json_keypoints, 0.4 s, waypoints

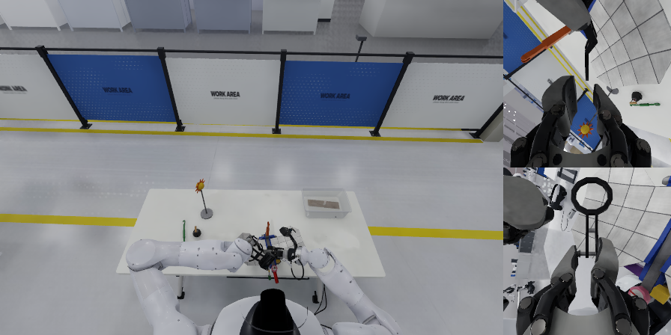R 389 -17 264, 25 91 -34, 40 -42 -81, 26. L 406 53 307, 57 -23 -79, -57 58 -58, 20. Camera -101 44 1323, 70 2 -71, 3 -100 0
{"right": {"points": [358.2, -125.6, 305.5, 379.4, -7.4, 283.1, 397.8, -26.6, 245.9]}, "left": {"points": [338.6, 79.9, 402.5, 394.9, 64.4, 295.8, 418.1, 40.9, 319.1]}}

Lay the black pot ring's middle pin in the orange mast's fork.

{"right": {"points": [359.0, -125.0, 304.5, 385.2, -12.3, 271.4, 393.2, -20.7, 255.1]}, "left": {"points": [358.1, 71.7, 372.4, 414.1, 56.2, 265.5, 437.7, 32.5, 289.1]}}
